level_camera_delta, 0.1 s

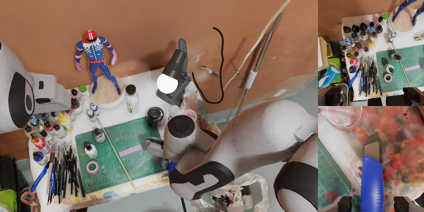R 58 984 313, 0 100 0, 95 0 -30, 49. L -326 723 357, 1 100 2, 99 -1 13, 75. Camera 1020, 0 88 47, 100 0 0

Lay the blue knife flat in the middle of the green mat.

R499517501500500500498 L500500500500500500503
